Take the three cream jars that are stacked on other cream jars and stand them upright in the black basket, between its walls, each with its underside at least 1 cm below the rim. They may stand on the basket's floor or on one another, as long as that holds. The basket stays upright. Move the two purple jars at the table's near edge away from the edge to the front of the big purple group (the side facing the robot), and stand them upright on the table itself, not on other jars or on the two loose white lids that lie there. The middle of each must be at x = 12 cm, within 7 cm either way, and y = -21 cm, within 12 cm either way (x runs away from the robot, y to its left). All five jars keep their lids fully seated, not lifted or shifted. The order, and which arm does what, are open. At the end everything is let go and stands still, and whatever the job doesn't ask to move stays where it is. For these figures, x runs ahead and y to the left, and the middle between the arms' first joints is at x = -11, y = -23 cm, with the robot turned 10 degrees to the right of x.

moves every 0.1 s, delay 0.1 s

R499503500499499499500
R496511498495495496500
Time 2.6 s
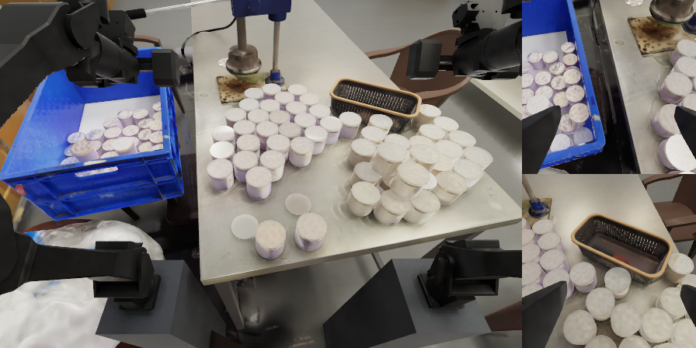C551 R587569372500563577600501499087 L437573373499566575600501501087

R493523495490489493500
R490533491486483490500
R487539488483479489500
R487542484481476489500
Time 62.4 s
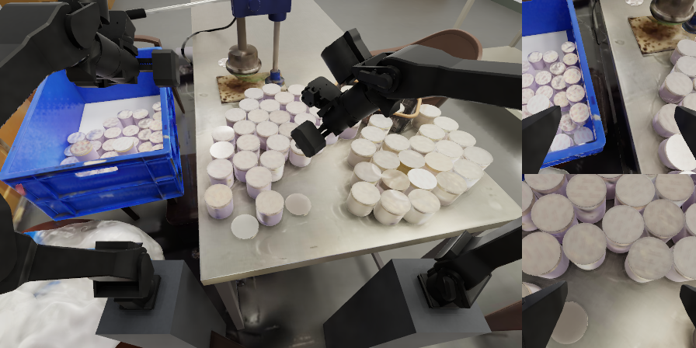C551 R531599360465583543577499564086 L437573373499566575600501501087

R587453534512531507500
R586455522512530506500
R580459511511528505500
R571463502510525503500
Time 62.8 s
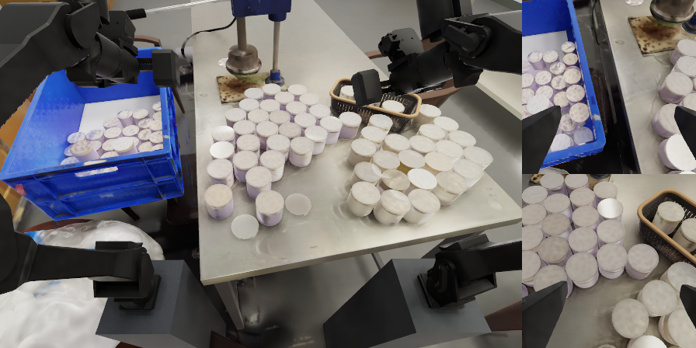C551 R565580373482572567596500526086 L437573373499566575600501501087

R560470497508520502500
R544478494506515502500
R525487495504509501500
R509494498502503500500
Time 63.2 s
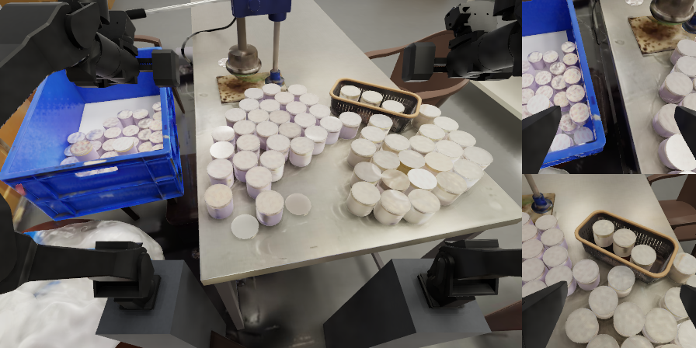C551 R587569372500564577600501499086 L437573373499566575600501501087

R502498500
hold
hold
hold
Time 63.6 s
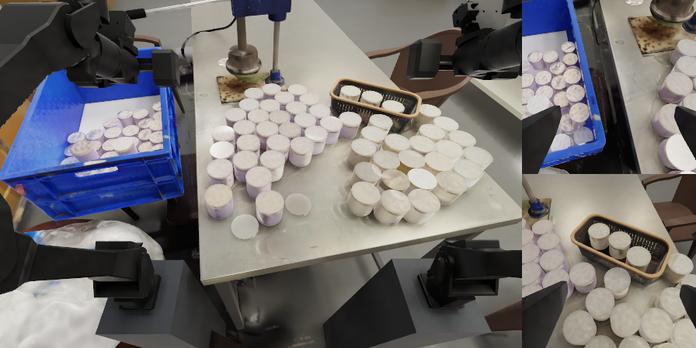C551 R587568372500563578600501499086 L437573373499566575600501501087

hold
hold
hold
hold
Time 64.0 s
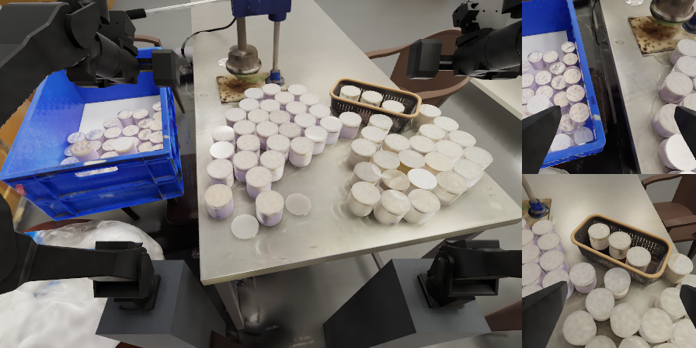C551 R587568372500563578600501499086 L437573373499566575600501501087

hold
hold
hold
hold
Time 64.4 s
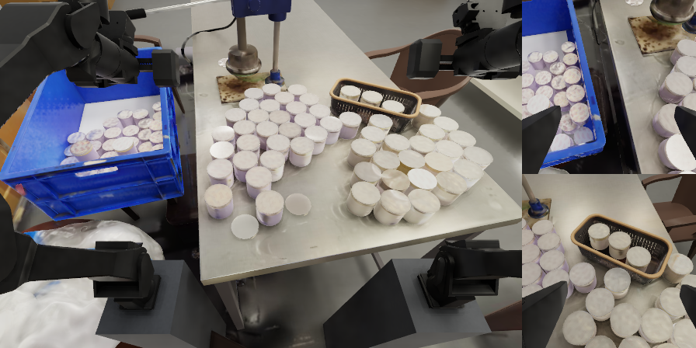C551 R587568372500563578600501499086 L437573373499566575600501501087

hold
hold
hold
hold
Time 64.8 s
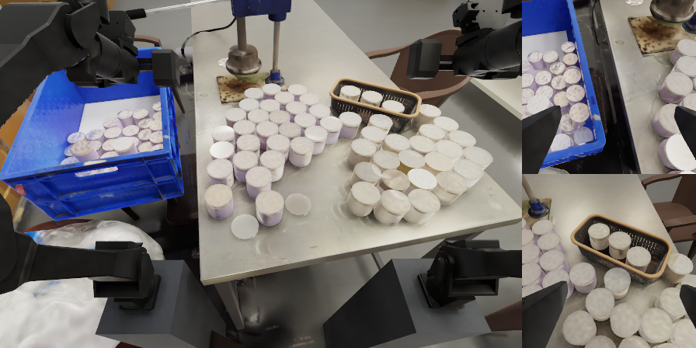C551 R587568372500563578600501499086 L437573373499566575600501501087

done
